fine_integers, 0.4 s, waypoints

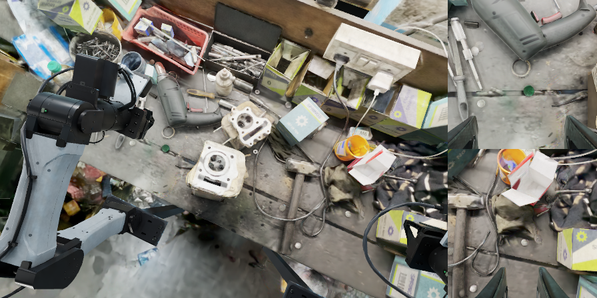R 287 -290 317, 48 10 -87, 23 -97 2, 23. L 272 344 244, 33 -3 -94, 1 -100 3, 61. Camera 184 74 844, 17 8 -98, 42 -91 0
28740,-28971,31667,-29807,-3621,-7783,2322,27196,34359,24426,30674,218,5236,6066

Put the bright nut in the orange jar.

32070,-14564,23613,-27061,-9640,-7914,2238,27095,33745,8933,31284,988,2253,6044
